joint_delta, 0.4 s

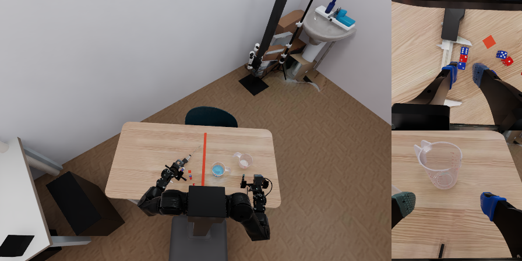R joints -26 35 12 79 29 14 15, 238 -304 101, 87 3 -49, 3 -100 1, 95. L joints -6 -40 32 86 -33 -9 38, 258 166 54, 40 -23 -89, -53 -85 -2, 24. Camera -121 39 1347, 47 2 -88, 5 -100 0

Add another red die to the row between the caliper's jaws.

R500500500500500500500501 L575588498591537730553504
